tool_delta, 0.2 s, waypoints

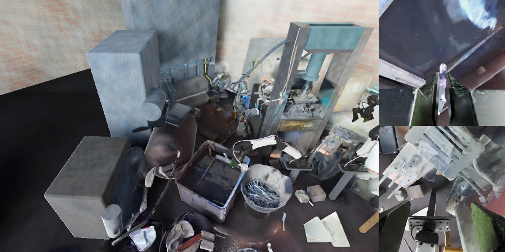R 1466 1078 1445, 4 88 48, 100 -1 -6, 87. L 372 1369 1190, -27 95 -16, -87 -31 -39, 10. Camera 1836, 0 62 79, 100 0 0

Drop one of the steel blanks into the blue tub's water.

R500500500 L502498499500500500490
